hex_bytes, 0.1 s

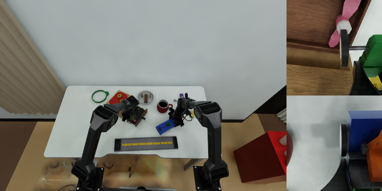R 200 999 459, -15 99 -8, 47 0 -88, 60. L -130 971 493, -27 96 5, -36 -5 -93, 26. Camera 1065, -1 82 57, 100 1 0

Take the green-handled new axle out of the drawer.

800800800800800800CF477B8CC7DA7B184B68FFEF
